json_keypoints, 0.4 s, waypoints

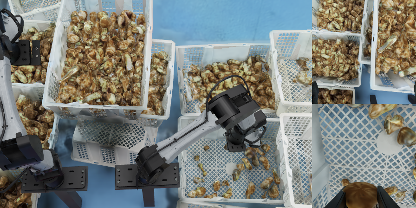R 182 -494 138, -1 1 -100, -100 -1 1, 30. L 276 197 702, 49 1 -87, 1 -100 -1, 98. Camera -352 -164 1627, 44 -2 -90, -4 -100 0
{"right": {"points": [183.0, -494.7, 257.5, 207.3, -493.8, 137.4, 157.2, -494.1, 137.7]}, "left": {"points": [217.0, 195.4, 806.4, 276.1, 137.9, 701.1, 275.2, 256.1, 702.4]}}

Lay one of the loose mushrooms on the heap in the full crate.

{"right": {"points": [267.6, -477.5, 344.8, 299.5, -476.0, 226.7, 256.7, -495.4, 224.3]}, "left": {"points": [216.9, 195.3, 806.5, 276.1, 137.8, 701.2, 275.1, 256.0, 702.5]}}
